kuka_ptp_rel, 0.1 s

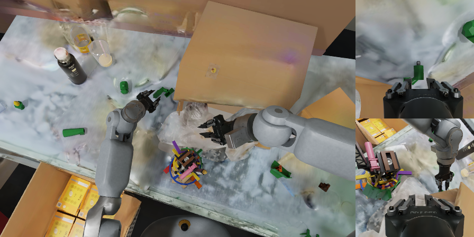R joints -139 -35 94 119 34 -20 -35, 432 -51 264, 26 54 -80, 84 28 46, 21. L joints 49 -80 -21 -78 -147 -28 -45, 670 109 50, 65 -36 -67, 70 64 33, 34. Camera 151 36 1158, 34 -1 -94, -4 -100 0

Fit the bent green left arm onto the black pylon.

R: GRIP(21.5)
L: PTP_REL {A1 -0.25, A2 -0.14, A3 0.03, A4 0.73, A5 -0.01, A6 0.39, A7 0.26}
L: GRIP(33.7)
